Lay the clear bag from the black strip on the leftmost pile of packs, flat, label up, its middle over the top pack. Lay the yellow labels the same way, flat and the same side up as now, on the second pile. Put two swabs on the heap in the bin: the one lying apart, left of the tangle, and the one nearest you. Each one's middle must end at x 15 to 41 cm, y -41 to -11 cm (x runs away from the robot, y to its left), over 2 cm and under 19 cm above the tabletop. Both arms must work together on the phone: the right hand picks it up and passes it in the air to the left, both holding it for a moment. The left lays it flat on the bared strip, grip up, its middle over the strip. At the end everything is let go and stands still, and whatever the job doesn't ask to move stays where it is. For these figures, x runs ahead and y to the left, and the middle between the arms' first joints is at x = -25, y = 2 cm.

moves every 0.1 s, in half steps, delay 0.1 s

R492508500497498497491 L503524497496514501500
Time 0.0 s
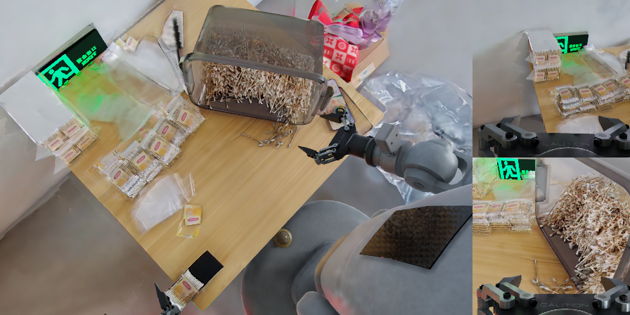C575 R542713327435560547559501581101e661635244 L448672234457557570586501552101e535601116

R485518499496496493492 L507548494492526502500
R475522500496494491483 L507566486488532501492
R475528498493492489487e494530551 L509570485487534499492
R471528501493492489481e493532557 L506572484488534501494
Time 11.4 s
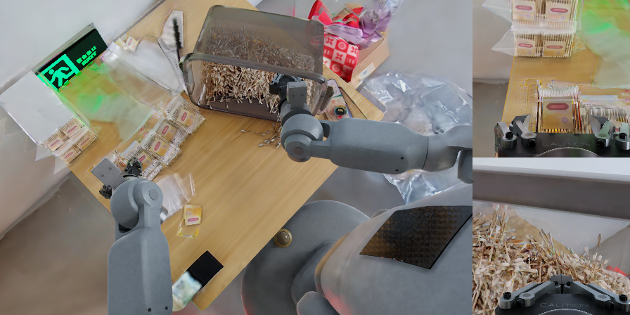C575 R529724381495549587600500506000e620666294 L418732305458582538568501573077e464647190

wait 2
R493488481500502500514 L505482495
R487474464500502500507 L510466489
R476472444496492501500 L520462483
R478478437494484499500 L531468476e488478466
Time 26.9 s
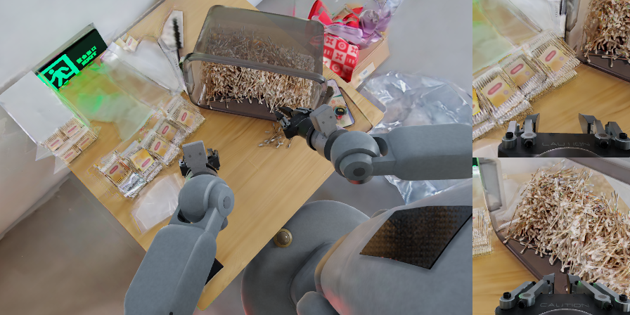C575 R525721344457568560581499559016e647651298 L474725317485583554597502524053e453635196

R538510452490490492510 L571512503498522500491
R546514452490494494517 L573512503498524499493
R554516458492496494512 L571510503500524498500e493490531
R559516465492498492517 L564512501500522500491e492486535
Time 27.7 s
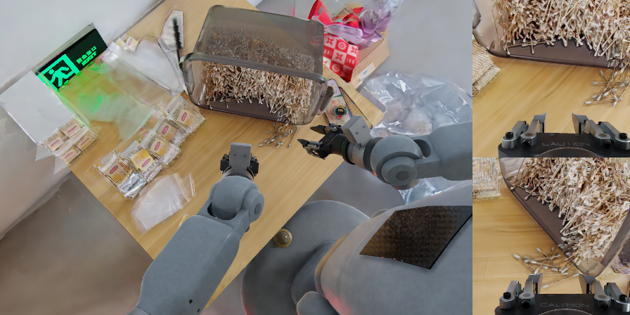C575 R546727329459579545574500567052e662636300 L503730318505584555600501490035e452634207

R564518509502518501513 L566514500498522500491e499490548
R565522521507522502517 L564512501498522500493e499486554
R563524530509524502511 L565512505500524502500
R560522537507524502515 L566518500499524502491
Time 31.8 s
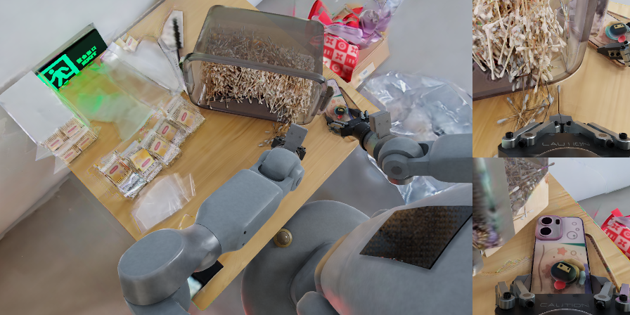C575 R574749354477571567594500533075e662640289 L540749332523584549590501457001e468639240

R510488491 L490500478
R516480490 L488496476
R518472491 L488492476
R518474489 L491478488e485496479
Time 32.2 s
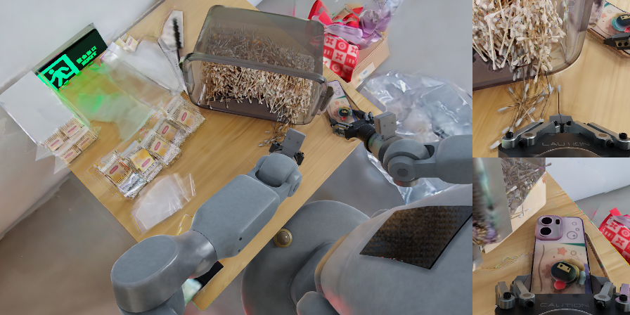C575 R577747352477571567594500533075e665637289 L538749328523584549590500457001e466639237

R512480491 L496468501e486494487
R509484496 L502466508
R506486499 L501476506
R504488499 L499480506
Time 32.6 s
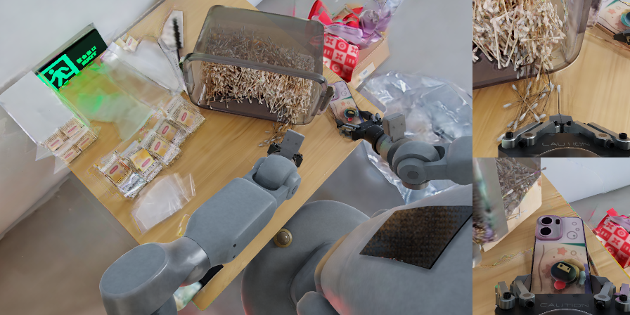C575 R580743350477571567594500533075e667633290 L536745326522585548590501457001e463637234

R502490500 L500480508
R502492501 L500480508
R502492501 L500482508
R500492502 L500482508
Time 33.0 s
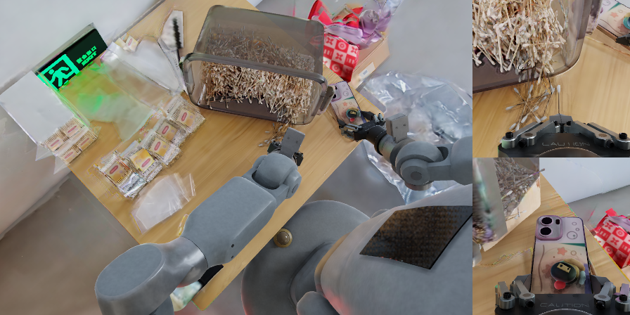C575 R581742349477571567594500533075e668632290 L536743326522585548590501457001e462636234

R500492502e504498491 L498482509e492482510
R500494502 L499486506e495484512
R498496500 L501492506
R497496503 L507496502
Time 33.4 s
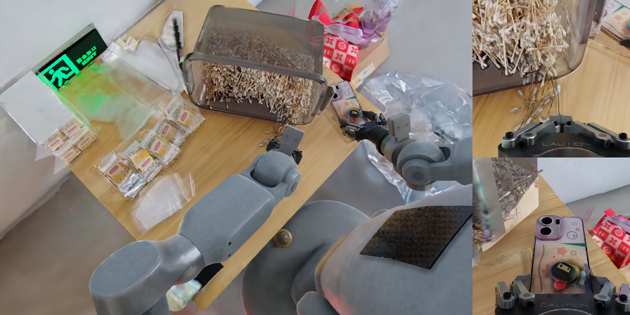C575 R581742349477571567594500533075e669631289 L535741327522585548590501457001e461634235

R497494503 L503494505
R497494503 L503494505
R496496501 L503494505
L503496503
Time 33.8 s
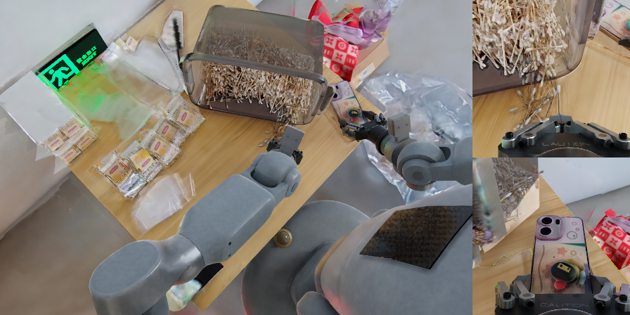C575 R581741349477571567594500533075e669631288 L535741327522585548590501457001e461634235

L503498503
hold
hold
hold
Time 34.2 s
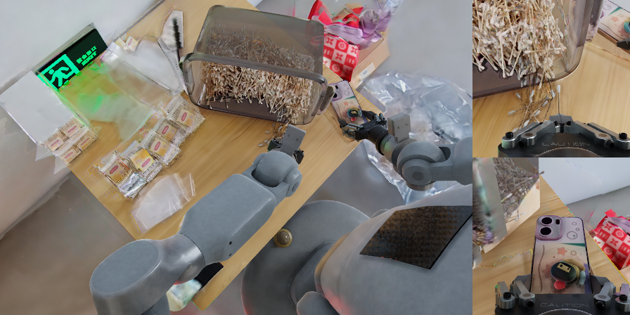C575 R581741349477571567594500533075e669630289 L536740327523584549590501457001e461634235

hold
R512500483500486500490 L492484518510494498500
R525498461500470500490 L484468535519488493500
R540502445499464496490 L481460540523484492500
R543504440497462497490 L482458544525484492500
R535502440498462499490 L487456547526484489500
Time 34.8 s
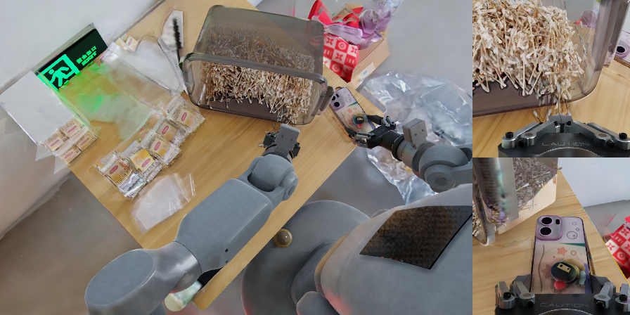C575 R585740342463570561585500552075e673621294 L533733335521575562594502466001e460635231

R531502441500462498490 L483460547526484489500e508530465
R514502441500462498490 L486466551523486492500e517534475
R505502445499462496490 L487472555521486493500
R490498449500462498490 L495476565517492494500
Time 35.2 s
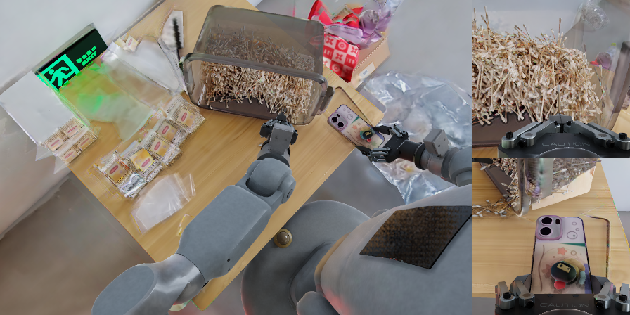C575 R588739330447570548567500574075e675610301 L530724346518561577597501477001e462640227

R482498451498462499490 L503488563510496498500
R470498452498462499490 L505490569508496500500
R460496456500462500490e494498516 L508494568510498498500e539526525
R451494459500462502490e493502512 L508498566510498498500e543528522
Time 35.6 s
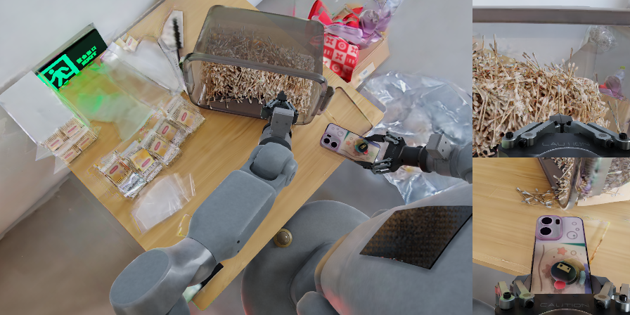C575 R582739320436571530543500590075e674607308 L531721360517553583598501480001e467643233

R449496461500462500490 L502500565508496498500
R446494466500462500490 L504500559506498499500
R447492468498462500490 L503508547506498499500
R450494473500462500490 L502516533e534518512
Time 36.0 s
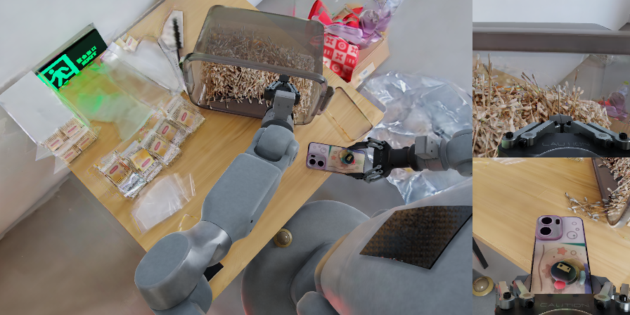C575 R572738311430571511515500599075e672608311 L532720373516548586598501481001e475646239

R451494477500462502490 L504520524e531518509
R452494479500462502490 L501522520
R453496485500462500490 L502522518
R452496487500462500490 L502516508
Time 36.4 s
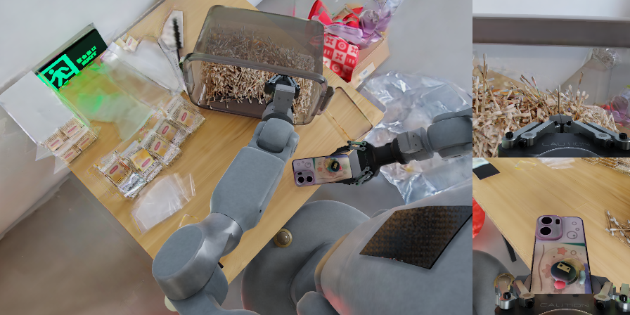C575 R562737305430571490485500599075e668611316 L533723379516547587598500482001e481649242

R452496489500464500490 L500508500
R470498495500480500490
R473498498500484502490 L504502499
R476502487498478500490 L504502499
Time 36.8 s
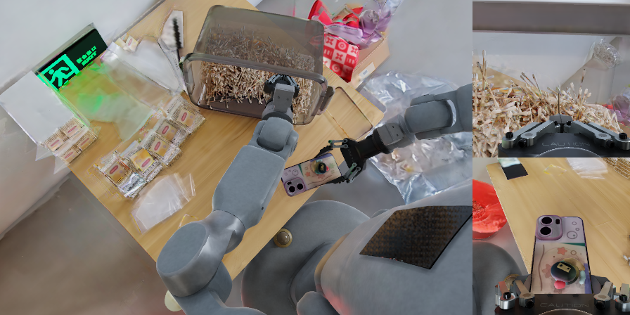C575 R554736303434571475464499593075e665617318 L533724380515547587598501482001e482649243

R469498493500480500490 L504502499e508510492
R481500498500488500490 Le508512490
R484500494498490500490
R488502493500488498490
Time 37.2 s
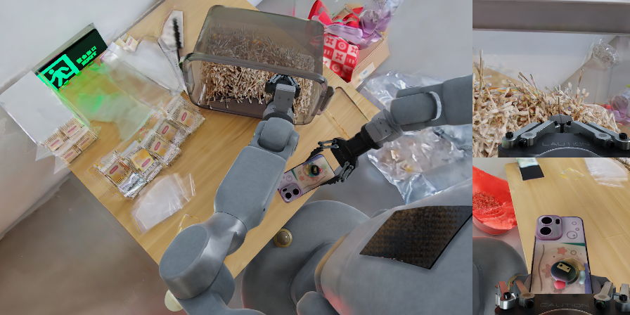C575 R550735302437571467453499588075e662621319 L533724380516547587598500482001e483650242

R484498496500490500490
R486498495498492500490
R490500492498492500490
R488500495500492500490
